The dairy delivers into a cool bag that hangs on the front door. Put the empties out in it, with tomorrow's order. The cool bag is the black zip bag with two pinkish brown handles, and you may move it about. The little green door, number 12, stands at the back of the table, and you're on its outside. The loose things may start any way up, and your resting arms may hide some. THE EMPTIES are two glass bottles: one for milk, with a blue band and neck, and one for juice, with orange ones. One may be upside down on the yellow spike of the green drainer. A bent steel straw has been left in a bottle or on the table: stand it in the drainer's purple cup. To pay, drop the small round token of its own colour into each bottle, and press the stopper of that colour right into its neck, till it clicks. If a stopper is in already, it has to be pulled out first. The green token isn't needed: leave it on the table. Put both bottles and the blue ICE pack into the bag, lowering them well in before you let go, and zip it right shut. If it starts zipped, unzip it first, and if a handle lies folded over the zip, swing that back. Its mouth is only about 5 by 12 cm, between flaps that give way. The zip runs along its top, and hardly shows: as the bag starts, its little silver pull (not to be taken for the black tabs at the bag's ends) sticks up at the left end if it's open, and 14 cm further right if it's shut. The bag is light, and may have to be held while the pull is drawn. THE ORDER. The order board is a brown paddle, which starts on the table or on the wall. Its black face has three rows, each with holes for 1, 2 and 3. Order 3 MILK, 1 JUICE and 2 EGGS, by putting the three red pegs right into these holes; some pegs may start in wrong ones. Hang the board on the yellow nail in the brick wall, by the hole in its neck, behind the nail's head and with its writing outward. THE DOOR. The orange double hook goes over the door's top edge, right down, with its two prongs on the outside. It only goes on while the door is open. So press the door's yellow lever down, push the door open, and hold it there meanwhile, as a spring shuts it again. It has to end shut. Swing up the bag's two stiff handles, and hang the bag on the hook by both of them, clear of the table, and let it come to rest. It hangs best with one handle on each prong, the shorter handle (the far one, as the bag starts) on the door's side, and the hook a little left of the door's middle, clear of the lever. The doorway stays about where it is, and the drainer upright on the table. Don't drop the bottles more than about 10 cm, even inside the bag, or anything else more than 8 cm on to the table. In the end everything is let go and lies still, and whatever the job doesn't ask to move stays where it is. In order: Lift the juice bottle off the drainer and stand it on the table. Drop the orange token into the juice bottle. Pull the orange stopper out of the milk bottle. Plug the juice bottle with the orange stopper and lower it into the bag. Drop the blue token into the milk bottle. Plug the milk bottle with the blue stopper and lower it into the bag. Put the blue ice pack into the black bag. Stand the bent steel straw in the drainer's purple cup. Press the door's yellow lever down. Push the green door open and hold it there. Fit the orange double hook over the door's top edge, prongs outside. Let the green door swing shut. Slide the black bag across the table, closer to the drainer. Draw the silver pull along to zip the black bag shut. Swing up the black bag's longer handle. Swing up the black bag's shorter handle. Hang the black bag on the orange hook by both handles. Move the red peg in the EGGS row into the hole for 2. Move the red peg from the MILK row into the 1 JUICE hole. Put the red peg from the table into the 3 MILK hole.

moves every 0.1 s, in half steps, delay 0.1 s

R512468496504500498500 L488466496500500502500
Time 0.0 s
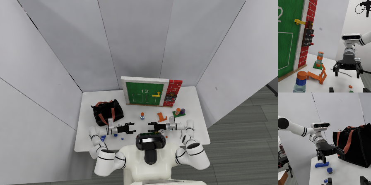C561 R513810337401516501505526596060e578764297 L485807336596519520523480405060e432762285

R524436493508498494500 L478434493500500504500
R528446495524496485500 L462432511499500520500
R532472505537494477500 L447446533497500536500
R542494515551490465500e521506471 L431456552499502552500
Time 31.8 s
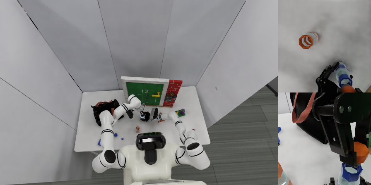C561 R499833370423560523528500596053e576761304 L501811369518598510452500588028e447728325

hold
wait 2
R524476493
R546450485
R573464458498506496462 L494478484500482500490
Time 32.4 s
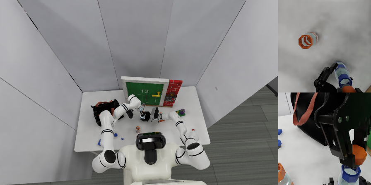C561 R503828368423560523528500596053e580762298 L501811369518598510452500588028e446728325

R582484430492514492462 L489456466500466502490
R589504400488520488474e575508380 L479446453498456504490
R593510392488524488492e566498368 L473444449498448504490
R599516389486526488500 L473458447500444502490
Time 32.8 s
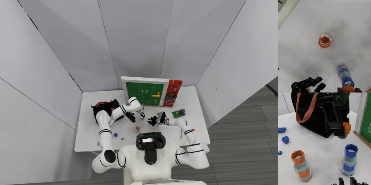C561 R519826351430566528541505591016e593763278 L499800360513598513425501566028e442727324

R599514391486528488500 L473472445502444502490
R601514391484532486500 L475492443502444502490
R603514393484536486500 L479504445502446500490
R609514401484540486500 L481518447502454500490
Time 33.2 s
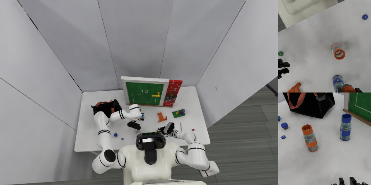C561 R539828331444575536562509578016e596757250 L494797348506598519404500528028e440730323

R613514405484544488500 L485526454502460500490
R624514425484552486500 L489526464502468500490
R632516439484560484500e422456416 L493520472502476500490
R625514477490564486500e411484450 L496510486500488500490
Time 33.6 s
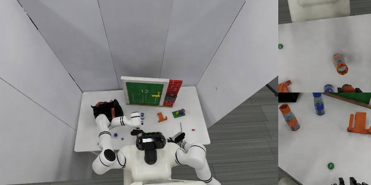C561 R564831316467584544586508550016e588749231 L491802341500598521400500503028e440735320

R612514503494566488500 L500504494
R589510530498556490500
R569508542500546492500
R545506539502534494500e479528525
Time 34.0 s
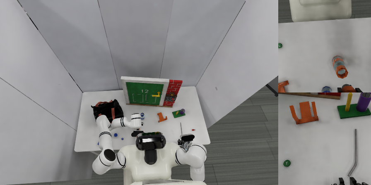C561 R585834319493587549599502510016e575750228 L491803340500598521400500502028e441736320

R531506531502526496500e497518520
R516502516500510496500
R504500506
hold
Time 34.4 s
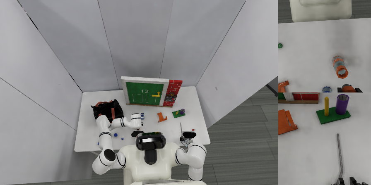C561 R588834323501587550600500499016e572754231 L491803340500598521400500502028e441737319

hold
hold
L500524494
L498542490
L498540486
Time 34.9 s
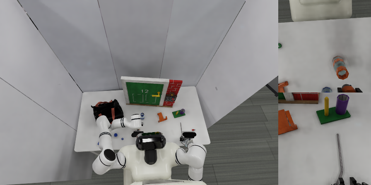C561 R589834323501587550600500499016e572754231 L491807339500598521400500502028e440738318

L500532492
L500530494
L500526496
L500520498
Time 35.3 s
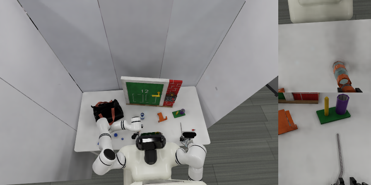C561 R589834323501587550600500499016e572754231 L491812338500598521400500502028e439741316

L502516500
L500510498
L500510498
L500512500
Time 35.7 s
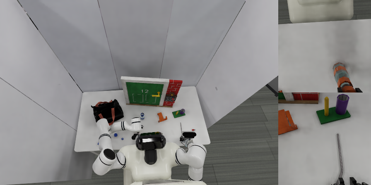C561 R589834323501587550600500499016e572754231 L491815338500598521400500502028e439743315

L502510500
L498512496
L500514498
L500512500
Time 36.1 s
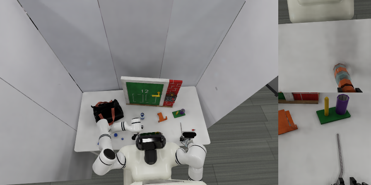C561 R589834323501587550600500499016e572754231 L491817338500598521400500502028e439743315

L500506500
hold
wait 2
L498464500
L498428498
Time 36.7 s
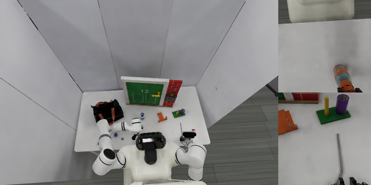C561 R589834323501587550600500499016e572754231 L490815338500598520400500501028e440742316

L502398504
L500388502
L500382504
L498380504
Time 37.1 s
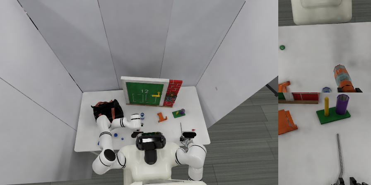C561 R589834323501587550600500499016e572754231 L491794338501598520400500501028e442732321

L488382508502500502490e503400538
L478384513e487388532
L449398531504494502490
L425416540504488502490
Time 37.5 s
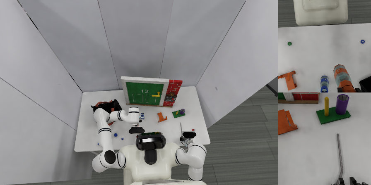C561 R589834323501587550600500499016e572754231 L486771340500598520400500500028e439717326

L397448549502482502490
L381472555500478502490e395452465
L368490557500476504490e393456453
L366492560502476504490
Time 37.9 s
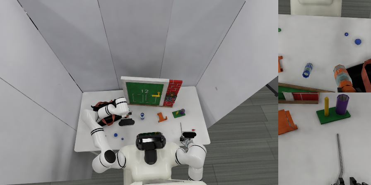C561 R589834323501587550600500499016e572754231 L464764351496598520401498488028e425708322

L368498559500474502490
L370498557500474502490
L372496557502476502490e455474463
L374496557502478502490e469472471
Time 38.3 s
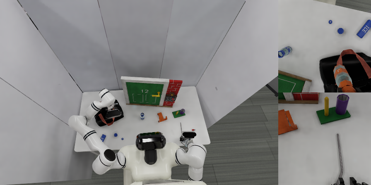C561 R589834323501587550600500499016e572754231 L438764363491598519404496473028e413705314

L391494549502480502490
L407496542500482502490
L433496532500488500490
L449494527502490500490
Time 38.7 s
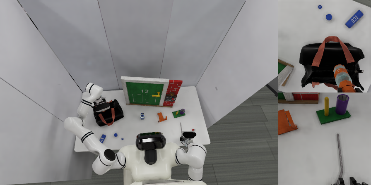C561 R589834323501587550600500499016e572754231 L418764371487598517408495461028e410702311

L478496515
L494496506
L504496504
L502496502
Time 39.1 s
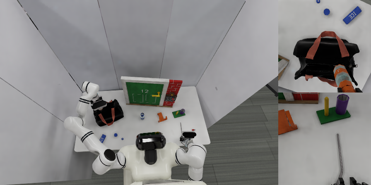C561 R589834323501587550600500499016e572754231 L415764373487598517409495459028e410702311

L502498502
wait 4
L500522504
L498544506
L496556500
L498554498
L500564496
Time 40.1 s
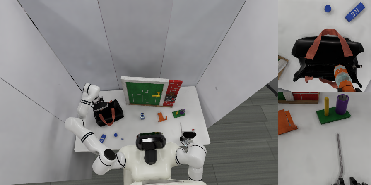C561 R589834323501587550600500499016e572754231 L414772374487597518409495459028e409706311

L500574494
L500578496
L498580496
L498560498
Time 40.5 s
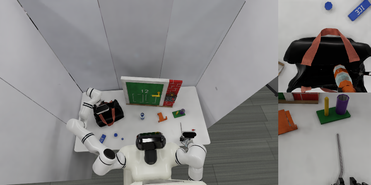C561 R589834323501587550600500499016e572754231 L414787374487597518409495460028e409713310

L498560500
L498568504
L498560500
L498550502
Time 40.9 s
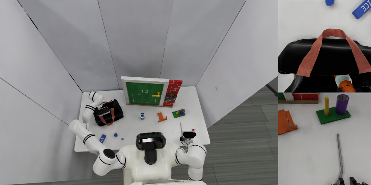C561 R589834323501587550600500499016e572754231 L414799375487598518409495460028e410719310

L496546504
L496544502
L498536502
L500520500
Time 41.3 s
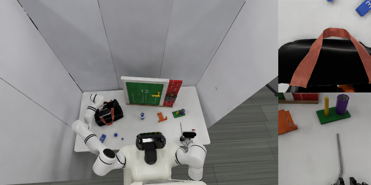C561 R589834323501587550600500499016e572754231 L413806376487598518409495460028e412723310

L500516500
L496518502
L498520500
L498516500
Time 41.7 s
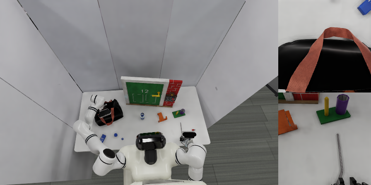C561 R589834323501587550600500499016e572754231 L413809377487598518409495460028e413725310

L498514500
L496516500
L498516502
L500512500
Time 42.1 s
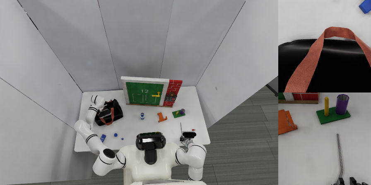C561 R589834323501587550600500499016e572754231 L413812377487598518409495459028e414726311

L502506500500500502514
L502502500500500500509
L502500500500500500507
hold
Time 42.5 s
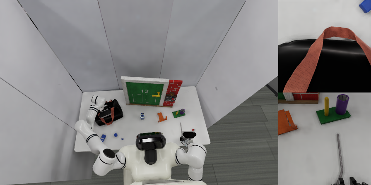C561 R589834323501587550600500499016e572754231 L413812377487598518409495459037e414726311

hold
hold
hold
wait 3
L502470494
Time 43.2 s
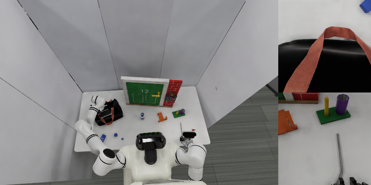C561 R589834323501587550600500499016e572754231 L413812377487597518409495459037e413725311

L504440488
L498416490
L494408490
L498400486
